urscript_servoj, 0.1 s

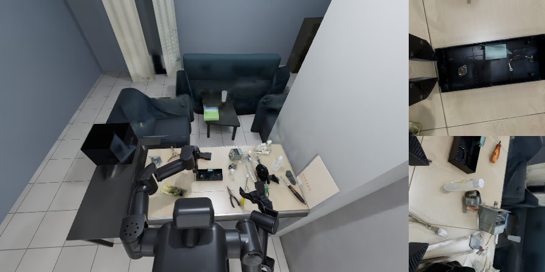R joints 22 -9 -29 -153 10 67 54, 374 -332 123, 78 23 -58, 29 -96 1, 103. L joints -74 15 -77 -81 -18 57 -93, 501 26 83, -8 -7 -99, -99 10 7, 24. Camera -90 -58 1208, 64 2 -77, 2 -100 -1
servoj([0.3794, -0.1562, -0.5010, -2.6705, 0.1785, 1.1762, 0.9345]) # right
rq_move(0) # right
servoj([-1.2898, 0.2671, -1.3368, -1.4147, -0.3191, 0.9995, -1.6180]) # left
rq_move(196) # left

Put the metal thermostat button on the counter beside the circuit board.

servoj([-1.3210, 0.2256, -1.3687, -1.3483, -0.3057, 0.9555, -1.6326]) # left
rq_move(198) # left
